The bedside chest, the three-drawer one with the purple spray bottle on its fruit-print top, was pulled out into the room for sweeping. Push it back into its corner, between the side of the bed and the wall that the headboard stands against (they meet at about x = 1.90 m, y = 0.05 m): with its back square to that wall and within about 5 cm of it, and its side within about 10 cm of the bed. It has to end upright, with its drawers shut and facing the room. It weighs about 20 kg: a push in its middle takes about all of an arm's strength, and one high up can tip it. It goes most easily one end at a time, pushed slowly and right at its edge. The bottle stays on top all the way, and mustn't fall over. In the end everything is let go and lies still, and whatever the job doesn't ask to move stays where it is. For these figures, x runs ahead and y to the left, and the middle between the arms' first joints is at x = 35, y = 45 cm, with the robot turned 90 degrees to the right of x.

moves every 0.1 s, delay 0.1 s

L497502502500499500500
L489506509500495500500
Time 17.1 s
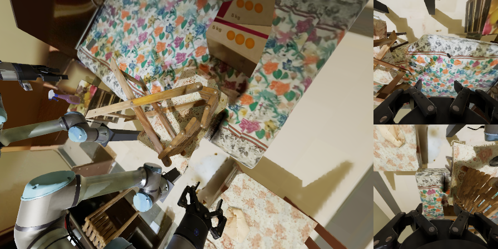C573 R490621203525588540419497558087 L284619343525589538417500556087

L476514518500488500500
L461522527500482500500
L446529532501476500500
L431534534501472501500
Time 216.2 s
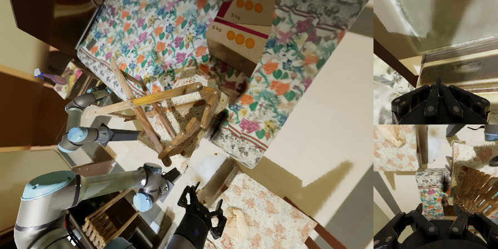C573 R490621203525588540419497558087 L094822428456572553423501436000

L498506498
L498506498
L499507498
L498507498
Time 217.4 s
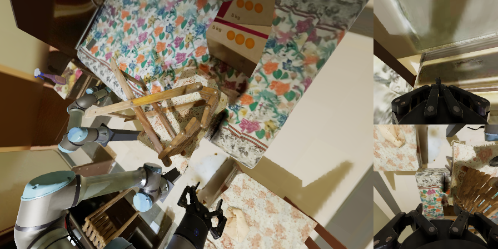C573 R490621203525588540419497558087 L091823430456573553423501436000

L499506498
L500506497
L499507497
L499507497
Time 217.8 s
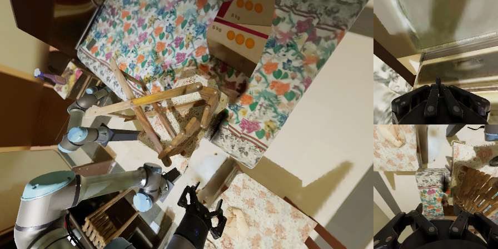C573 R490621203525588540419497558087 L090822431456573553423501436000

L498506497
L499506497
L499506497
L500506497
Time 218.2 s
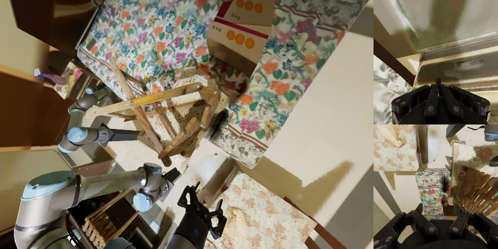C573 R490621203525588540419497558087 L089823431456573553423501436000

L500506496
L501506496
L501506496
L501506496
L501506496
L501506496
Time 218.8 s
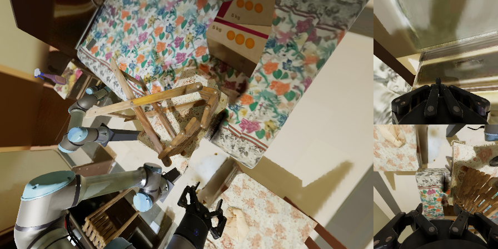C573 R490621203525588540419497558087 L089823431456573553423501436000

L500504497
L500502498
hold
hold
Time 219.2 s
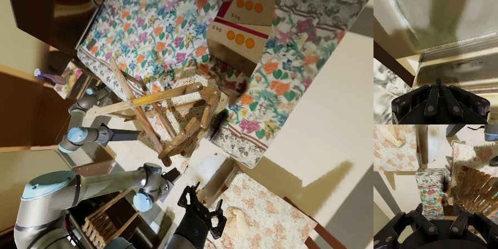C573 R490621203525588540419497558087 L089824430456573553423500436000

hold
hold
L505500496
L510500493
L513498492
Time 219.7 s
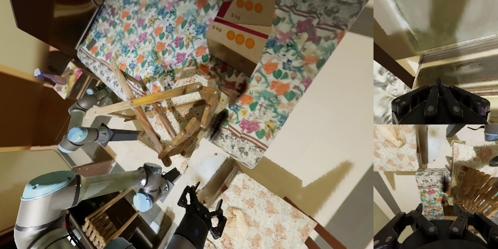C573 R490621203525588540419497558087 L091825428457573552423500436000

L512494496
L512496495
L512496495
L511496496
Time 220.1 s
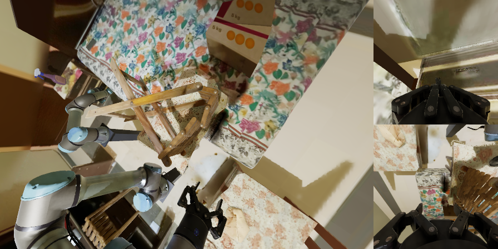C573 R490621203525588540419497558087 L095826425457574552423500436000

L511493495
L511491495
L512490494
L512491495
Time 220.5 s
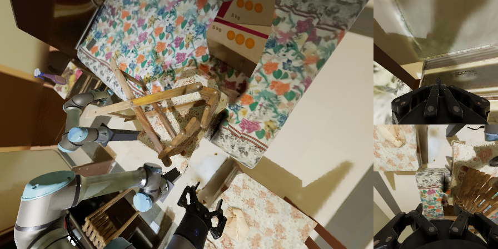C573 R490621203525588540419497558087 L100825422457574552423500436000

L512491494
L509491496
L508488496500499500540
L507486497500499500540
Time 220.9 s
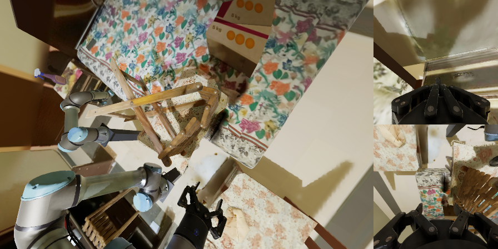C573 R490621203525588540419497558087 L104823418457574552423500436001

L508484496501499500540
L507484496501500500540
L507484496501499500532
L505486499500500500519
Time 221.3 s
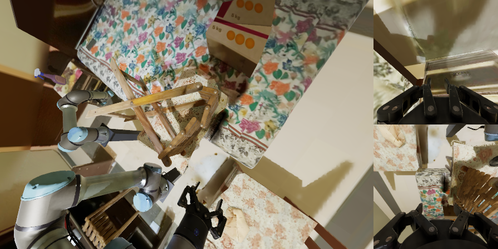C573 R490621203525588540419497558087 L107820415457574552424501435047

L503485500500499501506
L502483499
L502480498
L502480499
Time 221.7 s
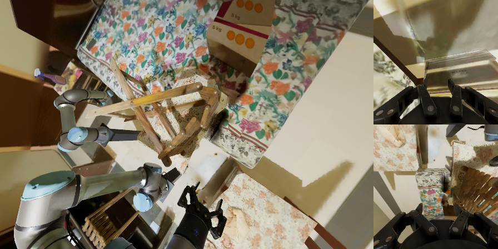C573 R490621203525588540419497558087 L109815414456574551425500434059

L502480499501499500500
L502480499
L501484500
L500484500500500500500
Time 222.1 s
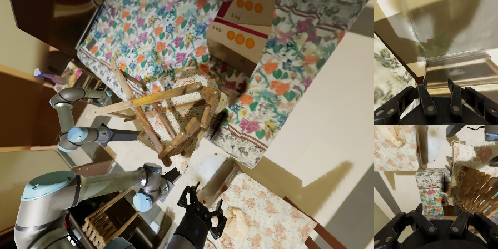C573 R490621203525588540419497558087 L109810412455574551425500434059

L500483500
L501480499500499500500
L500480499
L500480498500498500500
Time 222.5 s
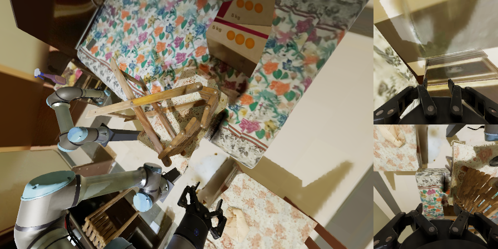C573 R490621203525588540419497558087 L110805411456574550425500433059

L501480499
L501482499
L501481500
L501481500500499500500
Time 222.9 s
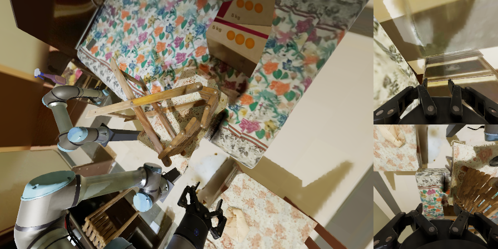C573 R490621203525588540419497558087 L110799409455575549426500432059

L501480499
L501480499
L501480499
L500479499501499500500
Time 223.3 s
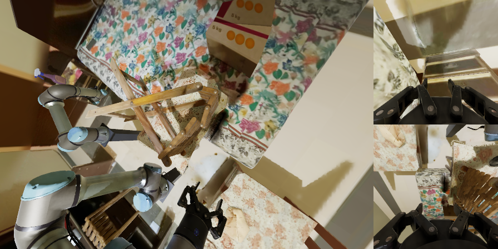C573 R490621203525588540419497558087 L111794408455575548427500432059

L500482499
L500481499
L500481498500499500500
L500480498
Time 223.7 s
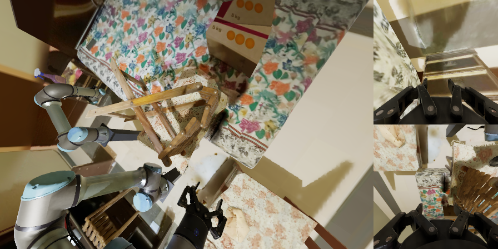C573 R490621203525588540419497558087 L111788407455575548427500431059

L500480498
L501481498
L500480498500499499500
L500482499
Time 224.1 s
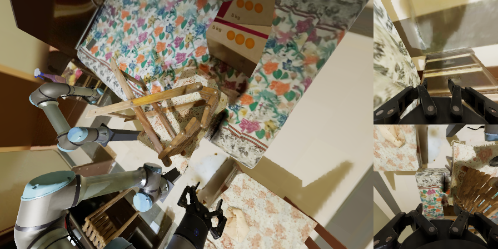C573 R490621203525588540419497558087 L112782405455575547428500431059

L500481499
L501482498
L501480498500499500500
L500481498
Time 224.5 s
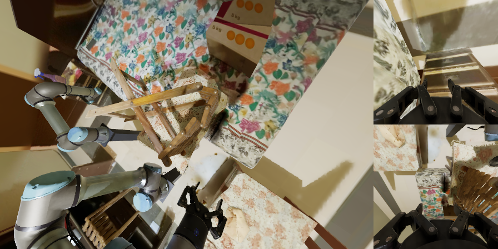C573 R490621203525588540419497558087 L112777404455576547428501430059

L500480498
L501481498
L501482498500499500500
L500482498
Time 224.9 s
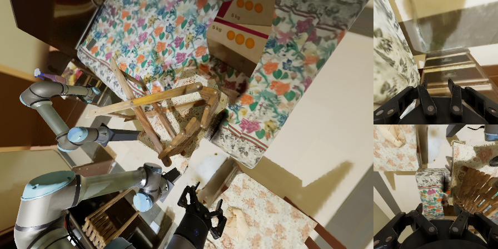C573 R490621203525588540419497558087 L113771402455576546429500430059

L500481498
L501480498501499500500
L501481498
L501481498
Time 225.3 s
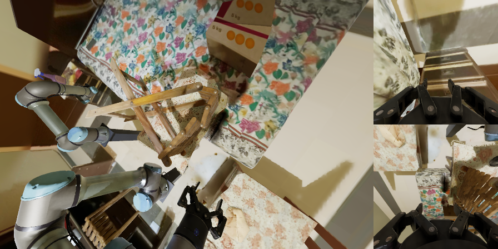C573 R490621203525588540419497558087 L113766401454577545430501429059

L501481498500499500500
L501482498
L501482498
L501481498
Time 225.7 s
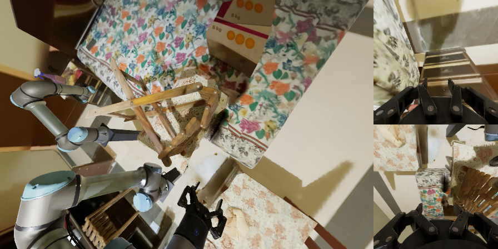C573 R490621203525588540419497558087 L114760399454577545431501428059

L501480498500499500500
L501480498
L501481497
L502481498500499500500
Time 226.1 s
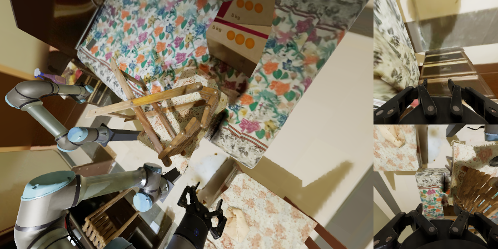C573 R490621203525588540419497558087 L114755398454577544431501427059

L501483498
L501482498
L501482498
L501480498500499500500
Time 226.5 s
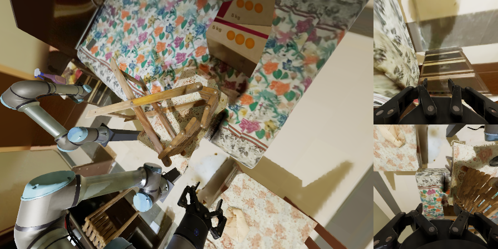C573 R490621203525588540419497558087 L115749397454577543432500427059

L501481498
L501480497
L502481497500499500500
L501482498
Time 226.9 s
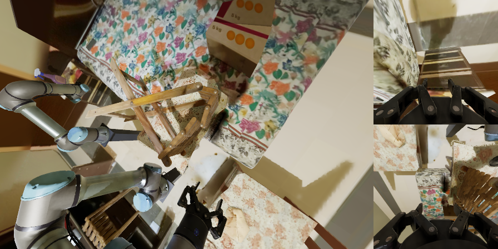C573 R490621203525588540419497558087 L115743395454578543433500426059

L501483498
L501482498
L502481497500499500500
L501480497
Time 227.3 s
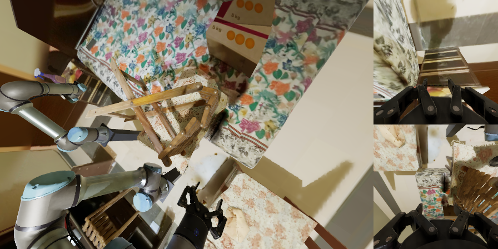C573 R490621203525588540419497558087 L115738394453578542433500426059

L501481497
L501481498
L501483498500499499500
L501482498
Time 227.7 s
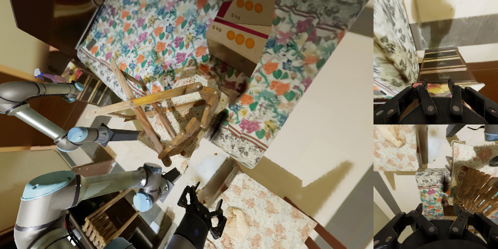C573 R490621203525588540419497558087 L116732392453578541434500425059

L501482497
L501481496
L501481496500499500500
L501481497
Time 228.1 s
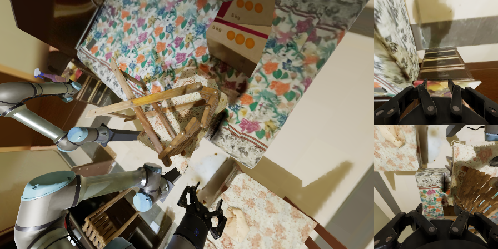C573 R490621203525588540419497558087 L116727391454579541434500424059

L501481497
L502482498
L501488499
L500494500
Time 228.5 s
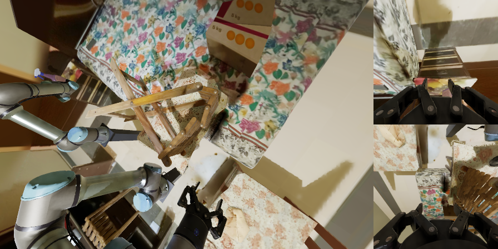C573 R490621203525588540419497558087 L117721390453579540435500424059

L500497501
L500497501
L500497501
L500497501
L500497501
L500498501
hold
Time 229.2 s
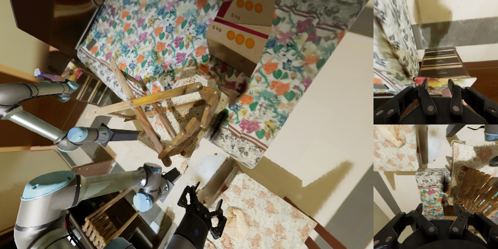C573 R490621203525588540419497558087 L117721390453579540435500424059

hold
hold
hold
hold
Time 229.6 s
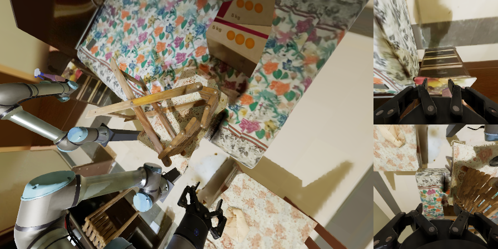C573 R490621203525588540419497558087 L117721390453579540435500424059

hold
hold
hold
hold
